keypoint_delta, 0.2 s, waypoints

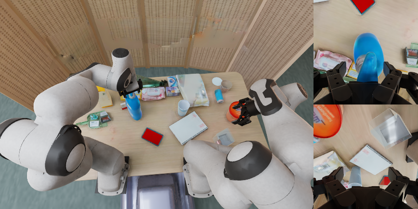R 404 872 389, -46 89 8, -27 -5 -96, 85. L -156 866 525, 0 100 0, -91 0 -40, 70. Camera 1102, -1 89 46, 100 1 0

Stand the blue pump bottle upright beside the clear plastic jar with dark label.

R499499501502502499503503499 L500511500536500517463500485
